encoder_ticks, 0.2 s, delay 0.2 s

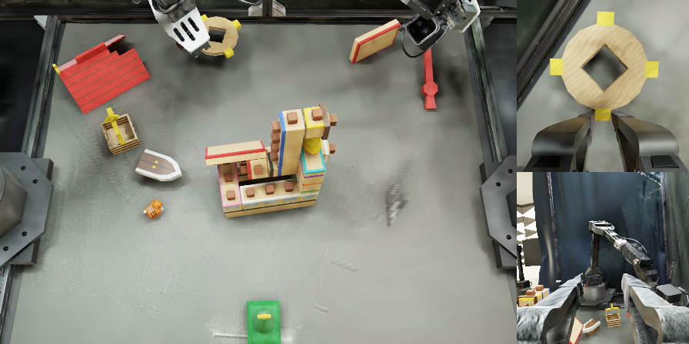R joints -72 10 37 103 101 49, 257 -174 291, -24 92 31, 96 28 -9, 36. L joints 44 17 14 -2 44 12, 318 141 55, 16 -21 -96, -82 -58 -1, 15. Camera -267 12 839, 38 0 -92, 1 -100 0
1224,2165,2468,3223,3195,2610,36,2543,2239,2207,2028,2548,2185,15

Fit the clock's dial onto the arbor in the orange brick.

1224,2165,2468,3223,3195,2610,35,2541,2232,2194,2030,2550,2180,0
